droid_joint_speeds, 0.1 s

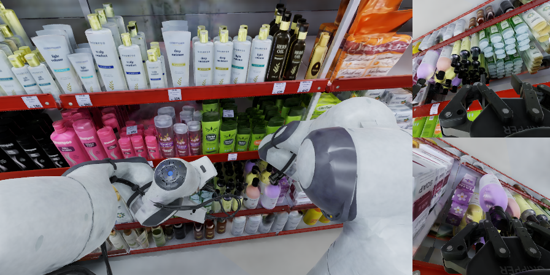R joints 25 3 -41 -147 30 157 -70, 468 -412 227, 22 10 -97, -44 90 -1, 30. L joints 7 -13 -49 -152 15 173 -36, 410 -69 332, 49 -20 -85, 40 92 1, 54. Camera -47 -44 982, 74 -9 -67, -12 -99 0

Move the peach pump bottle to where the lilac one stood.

[-0.09, -0.27, -0.03, -0.25, -0.43, 0.05, 0.25, 1.00, 1.08, 0.29, -1.01, 0.24, 1.05, -0.04, -0.79, 0.38]
